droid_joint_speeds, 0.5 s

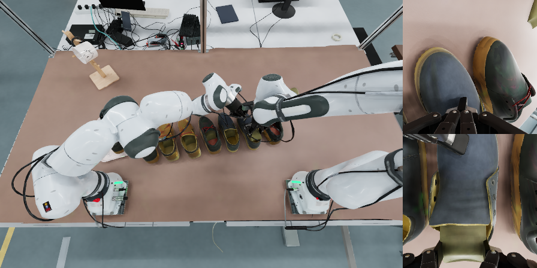R joints 30 2 8 -148 12 132 16, 261 -272 99, -32 -6 -94, 24 -97 -2, 54. L joints -63 61 8 -67 -68 138 -10, 383 -238 73, -23 -67 -71, 9 -74 67, 0. Camera -48 16 931, 35 1 -94, 0 -100 -1

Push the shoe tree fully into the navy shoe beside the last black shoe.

[0.00, 0.00, 0.00, 0.01, 0.00, -0.01, 0.00, 0.10, 0.00, 0.00, 0.00, 0.00, 0.00, 0.00, 0.00, 1.00]
